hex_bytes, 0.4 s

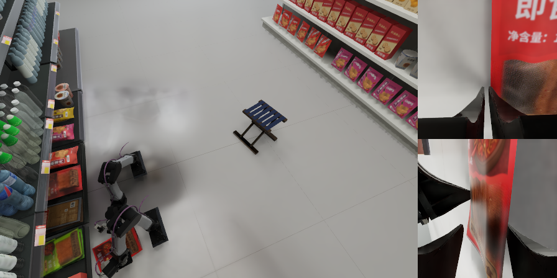R -542 1425 280, 5 46 -89, -25 86 44, 52. L -487 1450 171, -28 96 -4, -50 -11 86, 5. Camera 1386, 0 80 60, 100 0 0

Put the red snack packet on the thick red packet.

80E7CD848799B337B7D547F58007FC8048017FFF2C
